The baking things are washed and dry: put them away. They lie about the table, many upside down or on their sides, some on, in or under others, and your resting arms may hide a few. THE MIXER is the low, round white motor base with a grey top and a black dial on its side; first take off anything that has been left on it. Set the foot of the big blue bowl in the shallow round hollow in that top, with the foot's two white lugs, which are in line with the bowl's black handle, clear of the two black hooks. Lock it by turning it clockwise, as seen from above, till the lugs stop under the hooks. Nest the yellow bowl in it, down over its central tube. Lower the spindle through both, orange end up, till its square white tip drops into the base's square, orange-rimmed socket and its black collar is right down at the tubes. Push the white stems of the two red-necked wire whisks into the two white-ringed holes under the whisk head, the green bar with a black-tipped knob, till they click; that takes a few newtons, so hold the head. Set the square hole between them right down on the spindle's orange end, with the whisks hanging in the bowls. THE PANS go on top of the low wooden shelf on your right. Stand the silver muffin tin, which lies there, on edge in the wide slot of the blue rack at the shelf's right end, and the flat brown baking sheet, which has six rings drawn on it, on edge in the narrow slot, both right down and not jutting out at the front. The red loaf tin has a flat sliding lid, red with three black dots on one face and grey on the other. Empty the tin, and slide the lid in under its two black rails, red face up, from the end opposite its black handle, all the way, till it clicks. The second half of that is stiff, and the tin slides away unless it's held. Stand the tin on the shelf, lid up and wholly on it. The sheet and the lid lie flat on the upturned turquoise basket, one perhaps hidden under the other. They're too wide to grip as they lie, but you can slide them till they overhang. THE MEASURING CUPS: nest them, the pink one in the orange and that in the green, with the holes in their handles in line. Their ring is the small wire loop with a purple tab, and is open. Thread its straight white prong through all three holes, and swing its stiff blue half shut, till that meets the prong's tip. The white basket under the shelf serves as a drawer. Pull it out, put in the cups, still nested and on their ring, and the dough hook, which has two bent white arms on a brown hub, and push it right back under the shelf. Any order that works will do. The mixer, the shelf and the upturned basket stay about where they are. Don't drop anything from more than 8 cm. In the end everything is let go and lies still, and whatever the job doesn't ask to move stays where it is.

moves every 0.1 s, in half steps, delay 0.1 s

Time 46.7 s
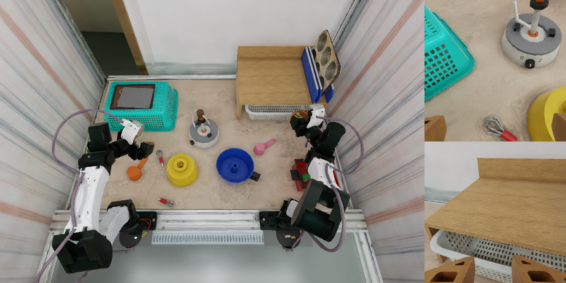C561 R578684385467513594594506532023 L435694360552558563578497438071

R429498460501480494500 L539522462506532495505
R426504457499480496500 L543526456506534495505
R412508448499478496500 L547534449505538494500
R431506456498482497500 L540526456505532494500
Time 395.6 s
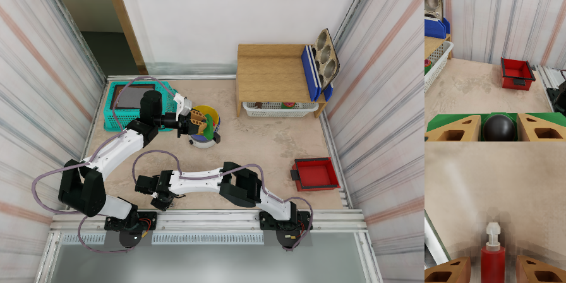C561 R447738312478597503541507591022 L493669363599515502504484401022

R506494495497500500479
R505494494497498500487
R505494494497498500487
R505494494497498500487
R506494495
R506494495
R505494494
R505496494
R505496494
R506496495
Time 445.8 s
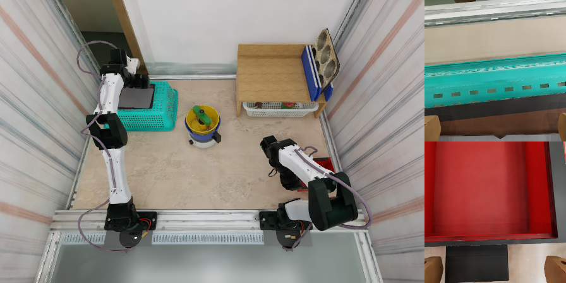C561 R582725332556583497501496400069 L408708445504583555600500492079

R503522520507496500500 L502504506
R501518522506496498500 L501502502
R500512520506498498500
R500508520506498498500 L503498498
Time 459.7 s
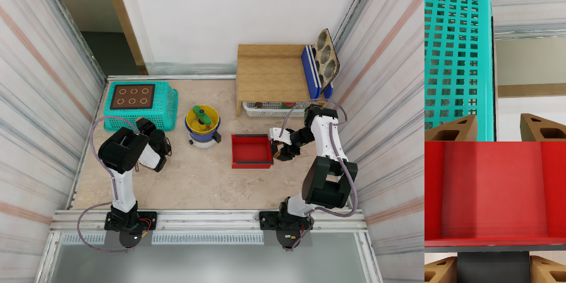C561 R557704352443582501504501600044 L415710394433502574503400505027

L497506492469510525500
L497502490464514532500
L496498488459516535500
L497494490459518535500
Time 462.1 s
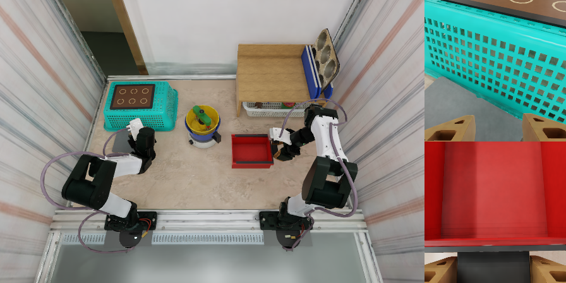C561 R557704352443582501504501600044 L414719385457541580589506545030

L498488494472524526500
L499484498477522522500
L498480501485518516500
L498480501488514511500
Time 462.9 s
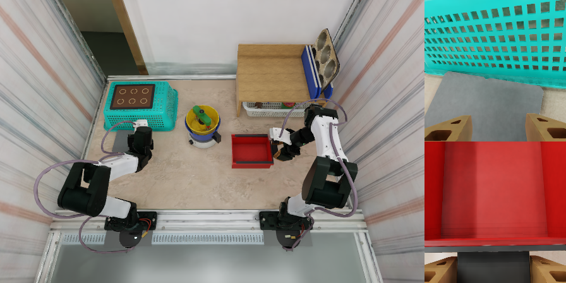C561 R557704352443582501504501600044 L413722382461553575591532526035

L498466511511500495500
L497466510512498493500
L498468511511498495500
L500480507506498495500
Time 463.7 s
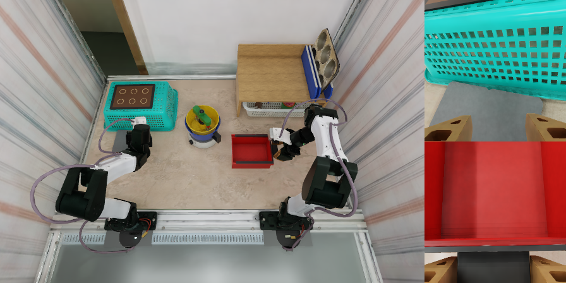C561 R557704352443582501504501600044 L413718384462550577592530526035

hold
hold
L499502498497502502500
L500504497492506506500
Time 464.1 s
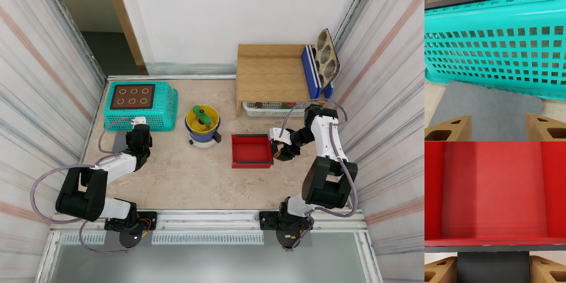C561 R557704352443582501504501600044 L413718384462551577592529526035

L499504496487512512500
L499502496480516517500
L498500494475524523500
L500502493468530528500
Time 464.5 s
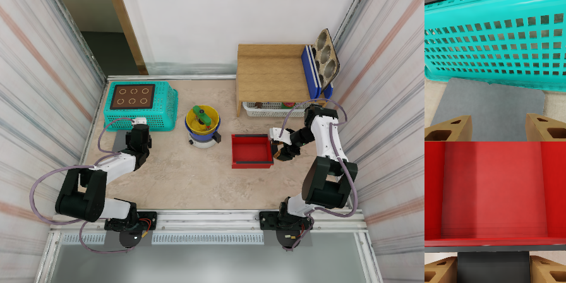C561 R558704352444583501504501600044 L413719383463554576592534521035

L499508488464534532500
L501512487459538532500
L501514484458540531500
L501514484458542531500
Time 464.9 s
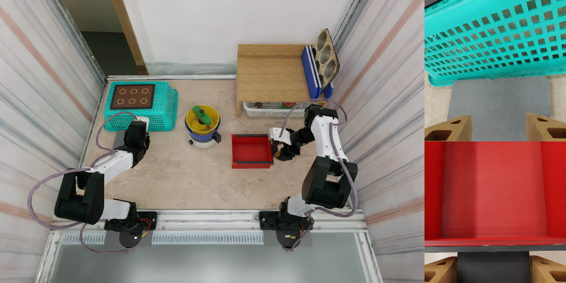C561 R558704352444583501504501600044 L412719382466561572589546503035

L503514483458544531500
L503516483457544529500
L504516482457546526505
L503518480457548526505
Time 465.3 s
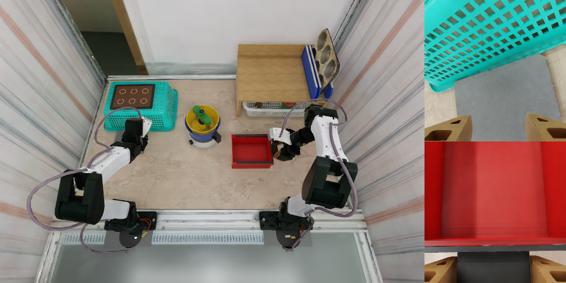C561 R558704352444583501504501600044 L411719381470569566581555479036

L503522478456548525500
L503526478455550523500
L503526478455552520500
L503532478454552519500
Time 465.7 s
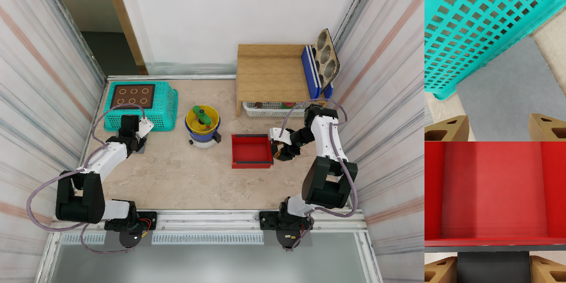C561 R558704352444583501504501600044 L410718380475576559568557455039

L504536475453554517500
L507538472453556514500
L507538472455556513500
L507536472455558510500
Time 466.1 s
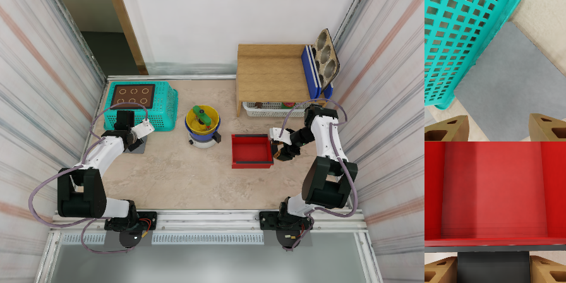C561 R558704352444583501504501600044 L409719378481584551552553433039

L509536471456558507500
L508536470456560505500
L510536466458560501505
L510536466459562498505
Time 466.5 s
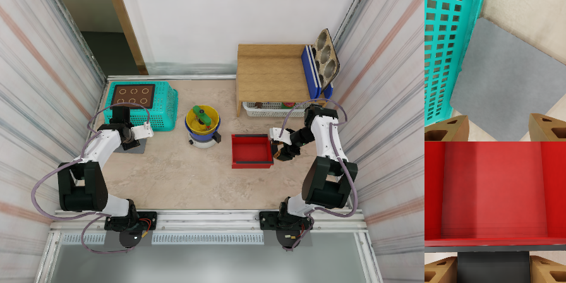C561 R558704352444583501504501600044 L408721377488590541532543416040

L511536465460564497500
L513536463461564494500
L514544462466558490500
L514552462469550491500
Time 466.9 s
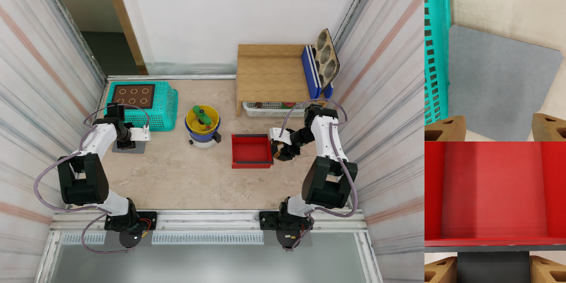C561 R558704352444583501504501600044 L407722376497595532510532406043

L514552462473540490500
L516548468479530491500
L516544471482520493500
L514546472485514493500
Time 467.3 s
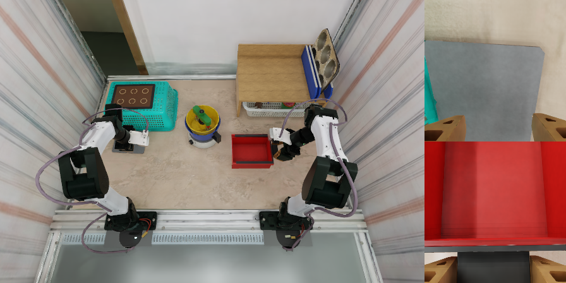C561 R558704352444583501504501600044 L407726374502597526496526403043

L513550471485512493500
L514556468482510493500
L511558467482508493500
L512550472485508493500
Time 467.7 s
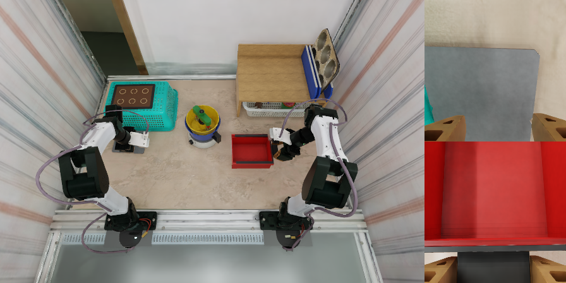C561 R558704352444583501504501600044 L407728373504597524493524403043

L510544473486506495500
L511540475486506495500
L511538475486506495500
L512540472485506493500
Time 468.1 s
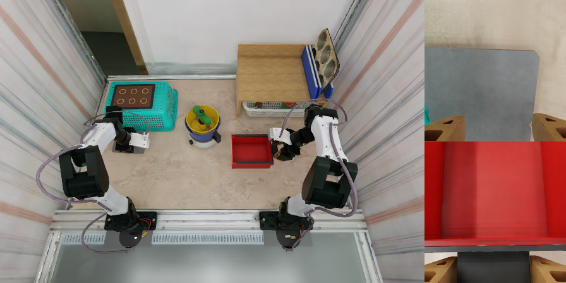C561 R558704352444583501504501600044 L407728374504597525493525403043

L512540472485506493500
L511534475486506495500
L508518484492504496500
L505506494
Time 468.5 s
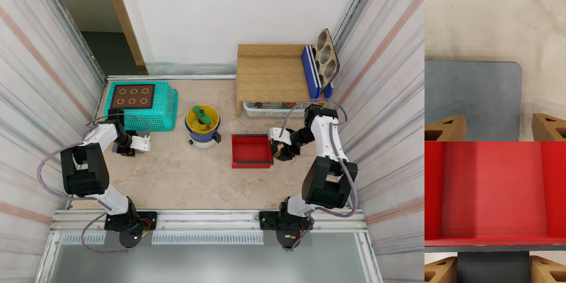C561 R558704352444583501504501600044 L408733371506598519492520402043

L502502496
hold
hold
hold
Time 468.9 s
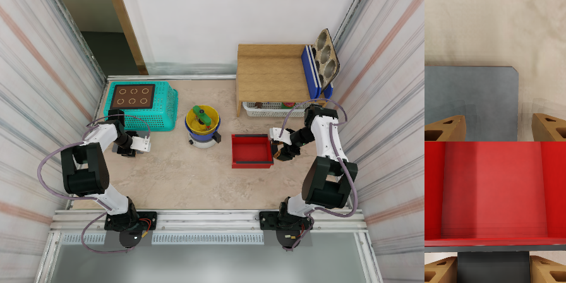C561 R558704352444583501504501600044 L409733370507598519491519402043

hold
L498506501497500502500
L498512501494500502500
L498514501492500503500
L498512507495500504500
L498508511
L498504514
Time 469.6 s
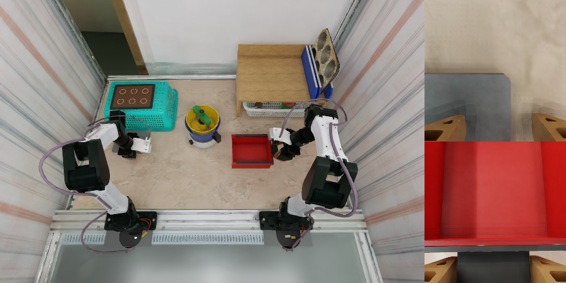C561 R558704352444583501504501600044 L409737369508599514491515402043

L496504515
L495504514
L495506511
L500500500500500500500
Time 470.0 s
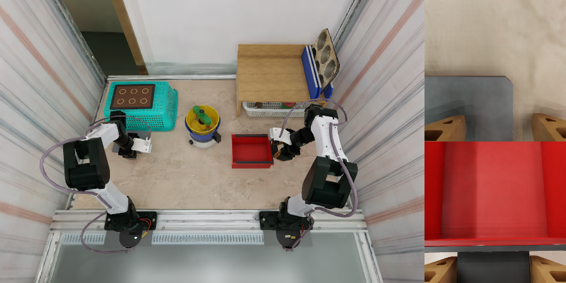C561 R558704352444583501504501600044 L409738370508599514491515402043

hold
L500498500
L501496502
L501494502
L501492502
L500490500
L500488500
L500486500
L500484500
L500482500
L500480500
L500478500
L500478500
L499482506
L500484510501500504500
L500484517
L501484524
L497484530
L497486530
L497486527
L499486526
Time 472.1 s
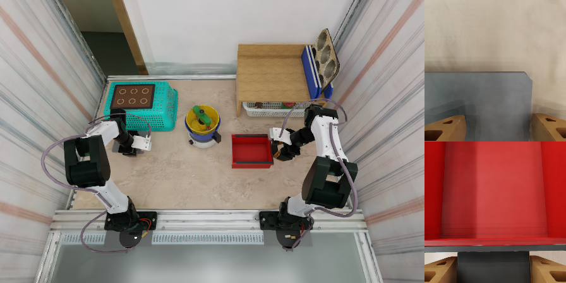C561 R558704352444583501504501600044 L408737373508599515491516402043

L500486520
L500486520
L501486519
L501488519
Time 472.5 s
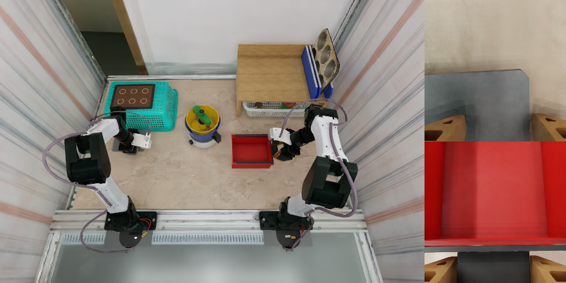C561 R558704352444583501504501600044 L408737375508599515491515402044

L501486519
L501486519
L501486519
L501486519
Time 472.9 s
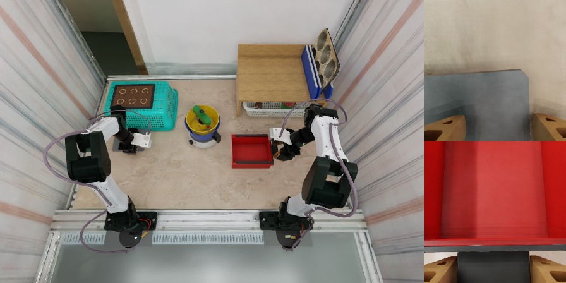C561 R558704352444583501504501600044 L408737375508599513491514401044

L501486519
L501486519
L499486516
L497490510
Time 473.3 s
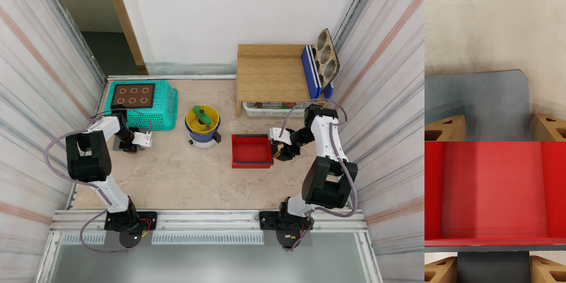C561 R558704352444583501504501600044 L409737377507599514490515402044

L496496501
L496500495
L498500494
L499500496
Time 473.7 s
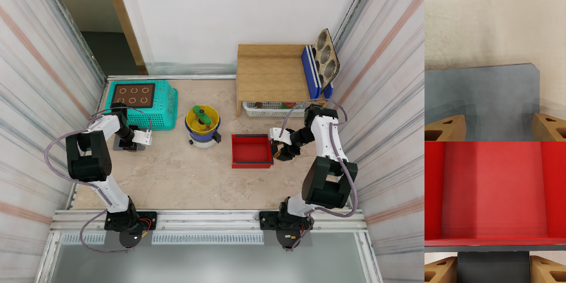C561 R558704352444583501504501600044 L408736378506599515491516402044

L501500494
L501500494
L502500496
L501500494
L502500496
L502500496
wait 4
L500500493
L501500487
L500502483
L500502480
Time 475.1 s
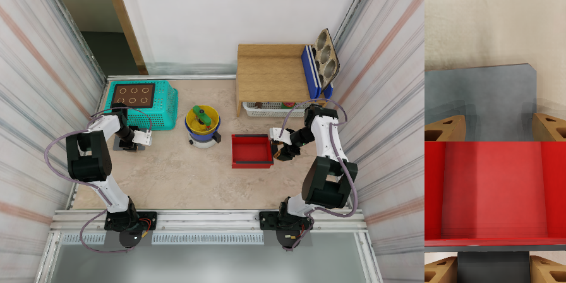C561 R558704352444583501504501600044 L408736377506599514491514401044

L499500486
L500498493
L499500498
L497502500
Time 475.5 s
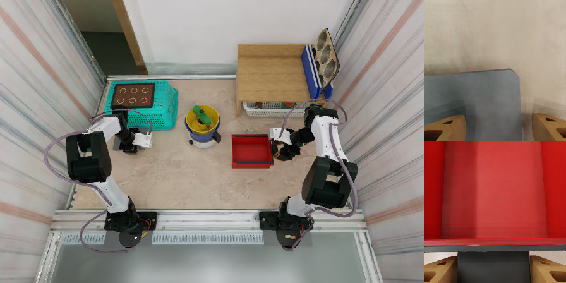C561 R558704352444583501504501600044 L409737375506599512491513401044

L497502502
L498504504
L498504507
L498506507507500500500
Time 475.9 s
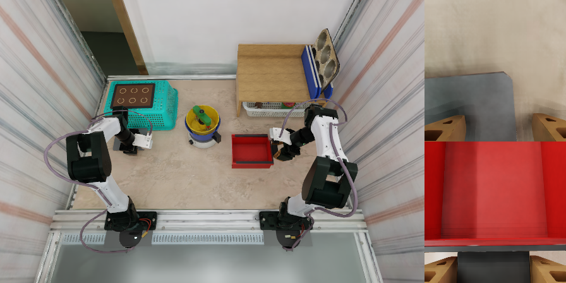C561 R558704352444583501504501600044 L409738374506599511491512401044

L497506510507500500500
L500500500500500500500
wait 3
L499498508503500500500
L499496516507500500500
L500496517507500500500
L500496520507500500500
L499496523507500500500
L499496526507500500500
L494494532508498504500
L489496535508496507500
L486498535508494511500
L484502529506492515500
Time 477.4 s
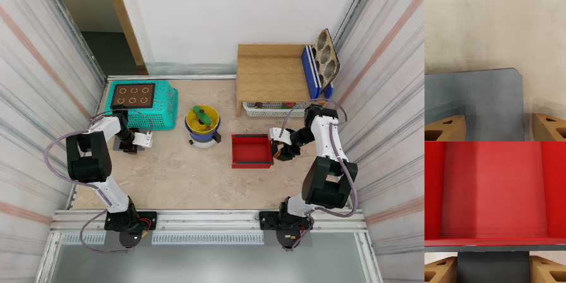C561 R558704352444583501504501600044 L408737376504599513492513401044

L488504524507492520500
L489502525508494521500
L491500524509494523500
L489500523509492523500
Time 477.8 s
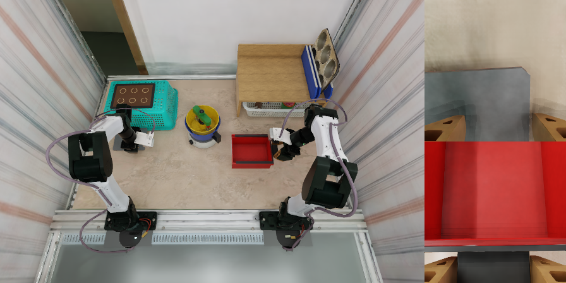C561 R558704352444583501504501600044 L408737377496599513493513401044

L487500519509492523500
L487498517509492523500
L486498515511492525500
L488496514511492525500
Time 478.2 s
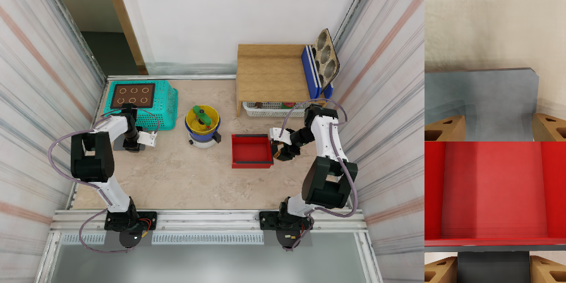C561 R558704352444583501504501600044 L408736378485598514493513401044

L488496511511492525500
L487496509511490525500
L486494508509490526500
L486492508509490526500
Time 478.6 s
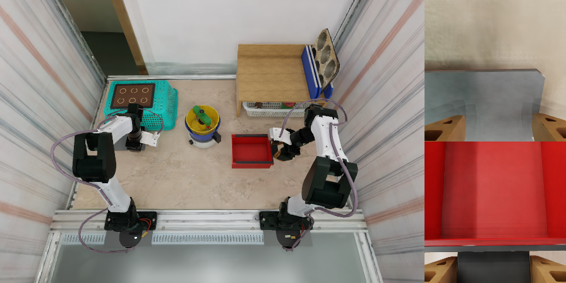C561 R558704352444583501504501600044 L408735378476596516494515401044

L486490508509492526500
L486490508508492524500
L485488506508490524500
L486488505506490525500
